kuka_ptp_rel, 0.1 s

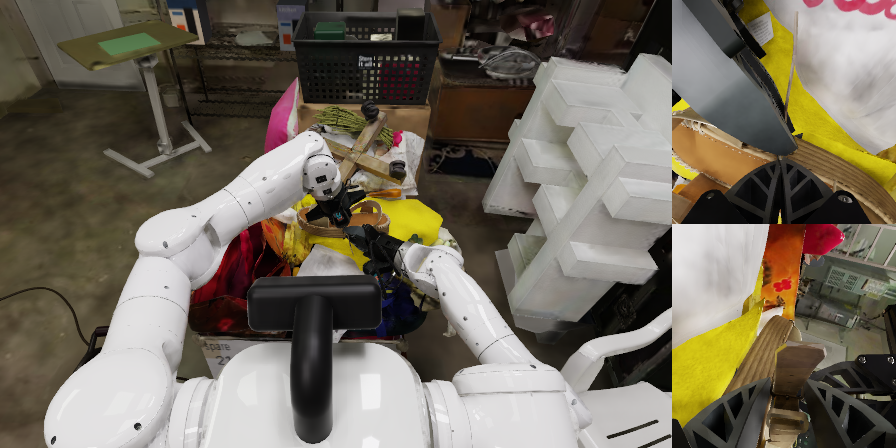R joints -69 -56 61 -87 -72 -30 0, 561 -51 459, 62 77 -16, -15 31 94, 25. L joints 6 -80 -11 -56 20 -27 -71, 582 -36 465, 24 -26 -93, -24 92 -32, 2. Camera -162 -18 1173, 72 0 -69, 1 -100 0

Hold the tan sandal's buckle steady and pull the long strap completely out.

R: PTP_REL {A1 0.00, A2 0.03, A3 0.00, A4 0.02, A5 0.02, A6 -0.01, A7 0.09}
R: GRIP(18.4)
L: PTP_REL {A1 -0.07, A2 0.42, A3 0.32, A4 -0.39, A5 0.12, A6 -1.30, A7 0.80}
L: GRIP(0.0)
